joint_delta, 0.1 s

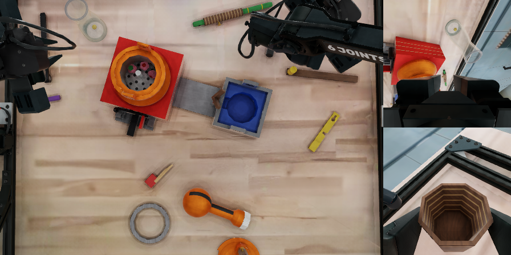R joints -31 113 68 -67 50 120, 259 -300 87, 52 -61 -60, -79 -62 -5, 57. L joints 41 56 52 -49 0 35, 164 261 202, 39 -50 -78, 92 20 33, 20. Camera -4 4 865, 4 1 -100, -1 -100 -1

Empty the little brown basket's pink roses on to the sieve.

R495536457536555504458 L500500500500500500499
